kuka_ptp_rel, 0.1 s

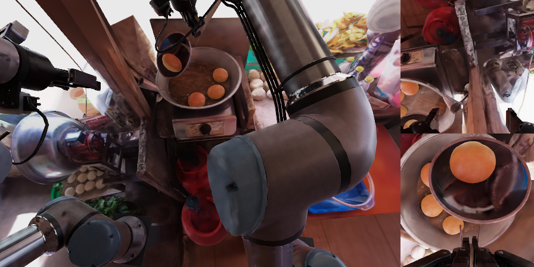R joints 116 -56 39 -85 -105 75, 659 87 403, 29 -16 -94, 75 65 12, 6. L joints 71 -127 112 -103 -82 -16, 373 355 427, 50 -3 -87, 1 100 -3, 88. Camera 85 -12 759, 46 10 -88, 11 -99 -5

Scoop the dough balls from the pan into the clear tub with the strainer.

R: PTP_REL {A1 -0.01, A2 0.46, A3 -1.58, A4 1.12, A5 0.00, A6 -0.01}
R: GRIP(0.0)
